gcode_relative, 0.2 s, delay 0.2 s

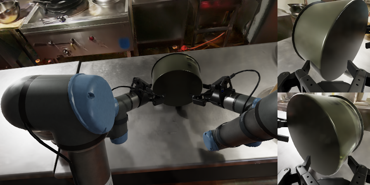R 534 -176 140, 67 60 -44, 65 -76 -3, 88. L 535 4 143, 66 -61 -44, -66 -75 4, 88. Camera -18 -7 827, 61 12 -78, 7 -99 -10

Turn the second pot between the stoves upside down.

T1 G91 G1 X-0.9 Y-0.5 Z1.2 A0.1 B0.3 C-0.2 S87.6
T2 G91 G1 X-1.3 Y0.2 Z0.3 A0.0 B0.3 C0.0 S87.6
